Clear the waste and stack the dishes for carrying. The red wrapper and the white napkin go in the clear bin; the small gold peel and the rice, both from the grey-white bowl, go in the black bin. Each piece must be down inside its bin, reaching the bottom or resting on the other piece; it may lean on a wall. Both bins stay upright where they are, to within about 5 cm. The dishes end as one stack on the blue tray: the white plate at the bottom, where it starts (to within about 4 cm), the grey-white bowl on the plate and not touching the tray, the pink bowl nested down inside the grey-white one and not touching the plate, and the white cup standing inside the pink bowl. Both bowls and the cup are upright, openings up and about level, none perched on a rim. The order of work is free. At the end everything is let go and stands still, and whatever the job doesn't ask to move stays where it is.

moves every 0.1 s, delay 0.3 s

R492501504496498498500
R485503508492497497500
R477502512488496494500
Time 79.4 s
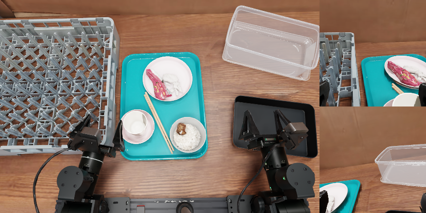C571 R566650304490501599597522510088 L457655299519508598598497481088

R476491514490496493500
R476484517491497492500
R476485518491498492500
R474486519490497493500
R474486519490497493500
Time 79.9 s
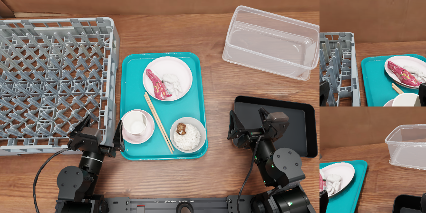C571 R557657307481521596597518515088 L457655299519508598598497481088

R473488519489497493500
R471487520490496494500
R471487521490496495500
R470488520489495495500
R468487520490495496500
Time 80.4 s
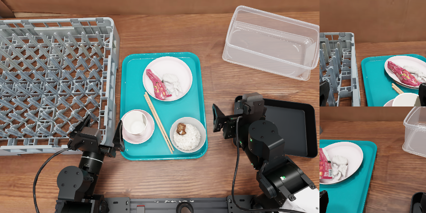C571 R545659313478546586598508520088 L457655299519508598598497481088

R465487521490494496500
R463489520489493497500
R462490520488493497500
R461490520488492498500
R460491520488492498500
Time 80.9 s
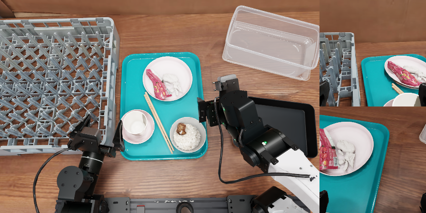C571 R535661319480566572597501526088 L457655299519508598598497481088

R460492519488492498500
R459493519488491498500
R458494519488491498500
R458494519487490497500
R458495519487490497500
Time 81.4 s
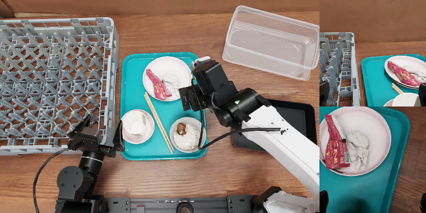C571 R523662326483583553594498533088 L457655299519508598598497481088

R457496520488490498500
R457500518488490499500
R457505516488490499500
R460513514489490499500
R463518512492491500500
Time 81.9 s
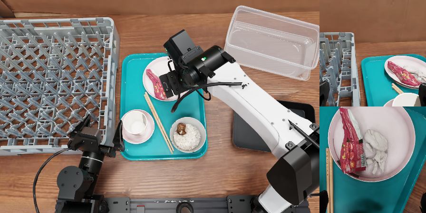C571 R510663332487594531591498542088 L457655299519508598598497481088

R473514508495493501500
R479513504498495502500
R483511504500496503500
R484512504500497503500
R486515502499497502500
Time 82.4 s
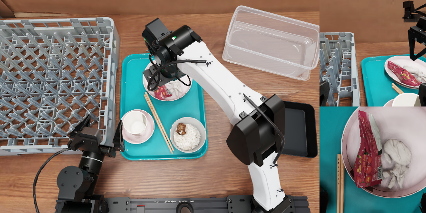C571 R500670337490598516587501550088 L457655299519508598598497481088

R487517501498497501500
R488514500498497501500
R494507501499499501500
R498499503501501501500
R498497503
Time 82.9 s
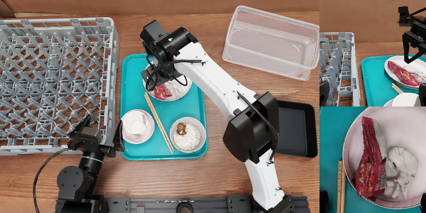C571 R498674338488598516586502551088 L457656299519508598598497481088

R498498503
R497498503
R497498502
R497498502
R498498502
R498498502
R498498502
R498498502
R498498502
R498498502
R498498502
R498498502
R498498502
R498498502
R496502507502501501491
R493506512502501502491
R490513518503501503482
R488520522503502503486
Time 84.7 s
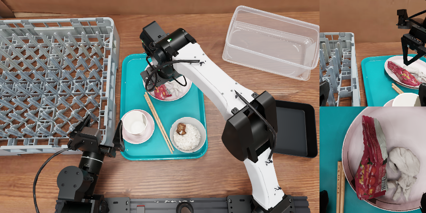C571 R497675339488598515586502551086 L457656299519508598598497481088

R488525523503502503485
R489527523503503502491
R491528520502503502494
R494527517501503501500
R497522513
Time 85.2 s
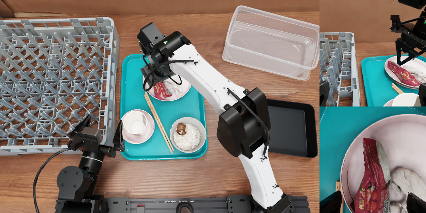C571 R493681345485597520586503551059 L457656299519508598598497481088

R497518512
R497514512
R497513511501502502500
R497512510
R498512508
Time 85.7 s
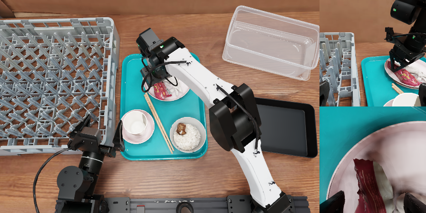C571 R491691348485597520586503550056 L457656299519508598598497481088

R499514506
R498509504
R498503501500501500500
R498502501
R498502501
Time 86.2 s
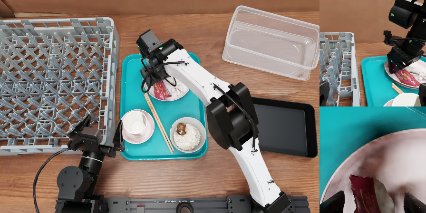C571 R490694350484596521586504550056 L457656299519508598598497481088

R499502501
R499502502
R499502501
R499502501
R499502501
R499502501
R499502501
R499502501
R499502501
R499502501
R499502502
R499502501500500500495
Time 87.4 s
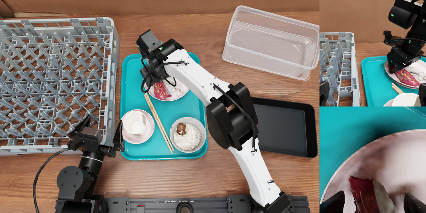C571 R490694350484596521587504549056 L457656299519508598598497481088

R499502501500500500495
R499501501500500500495
R500501501500500500495
R500501501500500500495
R499501501500500500495
R499501501500500500495
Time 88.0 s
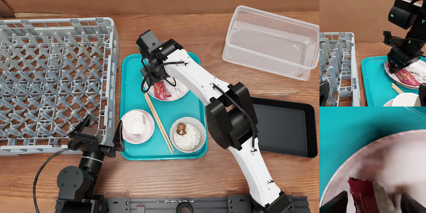C571 R490694350484596521587504549048 L457656299519508598598497481088

R499501501500500500495
R499501501500500500495
R499501501500500500495
R500500501500500500495
R500500500500500500495
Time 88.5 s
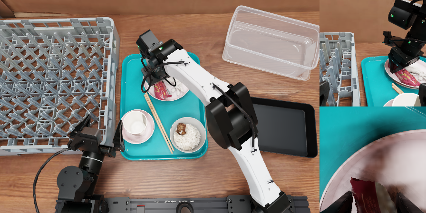C571 R490694350484596521587504549039 L457656299519508598598497481088

R500500500500500500495
R500500500500500500495
R501500500500500500495
R501500500500500500495
R500500499500500500495
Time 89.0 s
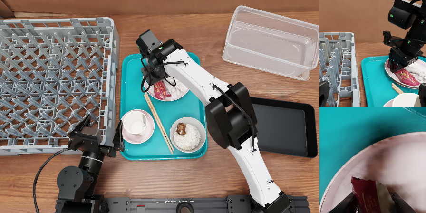C571 R489694351484596521587504549031 L457656299519508598598497481088

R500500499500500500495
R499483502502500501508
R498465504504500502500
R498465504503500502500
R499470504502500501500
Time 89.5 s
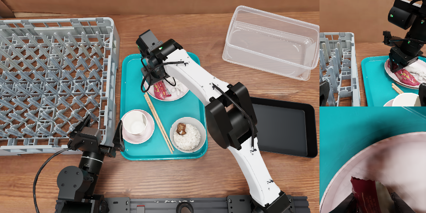C571 R490694350484596521587504549030 L457656299519508598598497481088

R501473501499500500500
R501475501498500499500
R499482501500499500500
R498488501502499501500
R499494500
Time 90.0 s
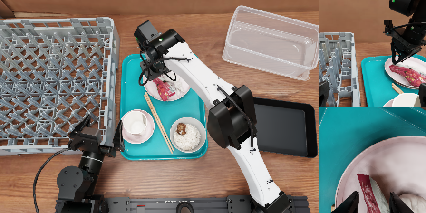C571 R490684350485597520587504549028 L457656299519508598598497481088

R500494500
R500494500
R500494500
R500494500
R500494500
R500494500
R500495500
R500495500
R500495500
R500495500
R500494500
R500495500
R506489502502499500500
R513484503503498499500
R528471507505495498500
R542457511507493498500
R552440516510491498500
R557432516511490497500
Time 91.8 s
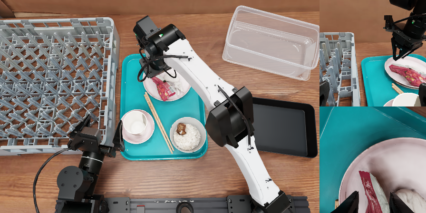C571 R491682350485597519587503550028 L457656299519508598598497481088

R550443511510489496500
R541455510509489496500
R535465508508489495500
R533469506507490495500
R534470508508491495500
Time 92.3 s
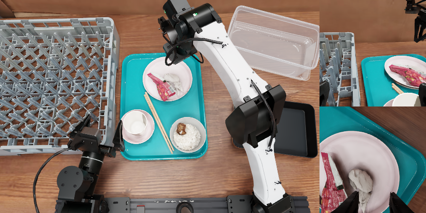C571 R511666357487596525583497555028 L457656299519508598598497481088

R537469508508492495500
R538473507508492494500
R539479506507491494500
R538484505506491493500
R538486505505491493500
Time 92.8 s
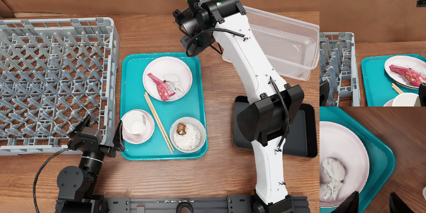C571 R524661361489595529578490562028 L457656299519508598598497481088

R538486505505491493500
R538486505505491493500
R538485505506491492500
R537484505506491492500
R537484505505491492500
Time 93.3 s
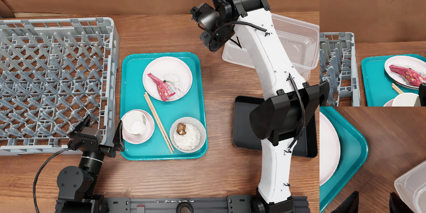C571 R538660365493595531572483567028 L457656299519508598598497481088

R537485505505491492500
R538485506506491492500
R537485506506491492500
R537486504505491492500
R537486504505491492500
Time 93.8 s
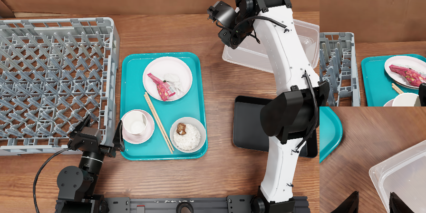C571 R553660369498594535565475572028 L457656299519508598598497481088

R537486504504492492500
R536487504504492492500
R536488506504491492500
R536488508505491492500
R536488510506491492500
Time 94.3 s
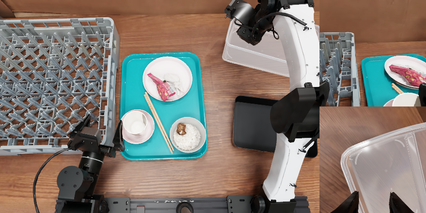C571 R567660373502592538557468576028 L457656299519508598598496481088

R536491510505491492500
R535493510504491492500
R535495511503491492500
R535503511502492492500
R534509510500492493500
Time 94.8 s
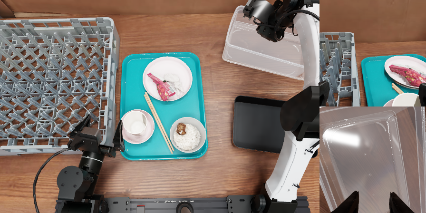C571 R582657376506590543548459578028 L457656299519508598598496481088

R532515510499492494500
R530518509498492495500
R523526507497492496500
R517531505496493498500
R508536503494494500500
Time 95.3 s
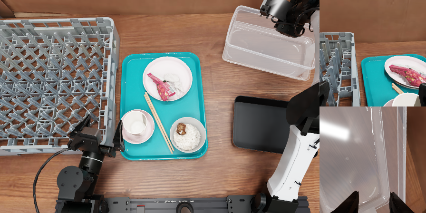C571 R597657380511588547538453580028 L457656299519508598598496481088

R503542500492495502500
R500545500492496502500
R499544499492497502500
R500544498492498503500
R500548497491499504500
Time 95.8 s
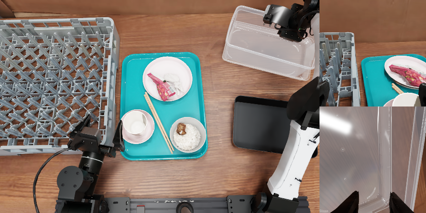C571 R603668382511590542533457584028 L457656299519508598598496481088

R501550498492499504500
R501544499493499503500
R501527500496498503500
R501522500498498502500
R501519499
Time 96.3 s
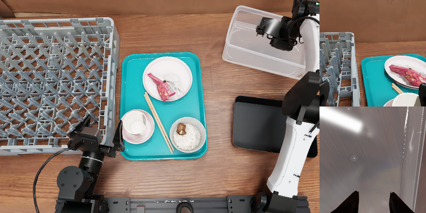C571 R603685382509594533533466588028 L457656299519508598598496481088

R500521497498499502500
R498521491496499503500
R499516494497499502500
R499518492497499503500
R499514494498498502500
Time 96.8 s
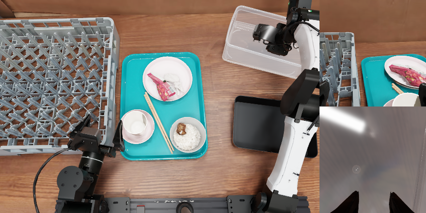C571 R603693382509595532533467588028 L457656299519508598598496481088

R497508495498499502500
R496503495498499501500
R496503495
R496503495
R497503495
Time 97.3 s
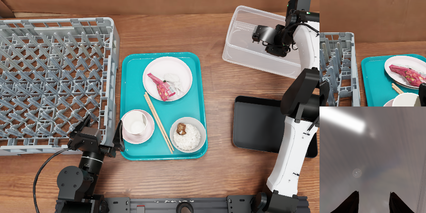C571 R603695382508594532533467588028 L457656299519508598598496481088

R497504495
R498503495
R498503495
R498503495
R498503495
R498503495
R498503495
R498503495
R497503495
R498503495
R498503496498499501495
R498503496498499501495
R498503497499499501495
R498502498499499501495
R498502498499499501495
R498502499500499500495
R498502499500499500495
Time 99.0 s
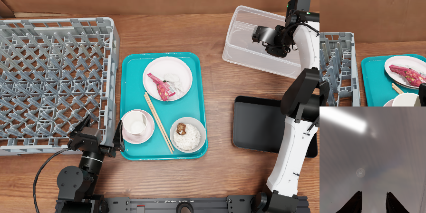C571 R603695382508595531534469589021 L457656299519508598598496481088

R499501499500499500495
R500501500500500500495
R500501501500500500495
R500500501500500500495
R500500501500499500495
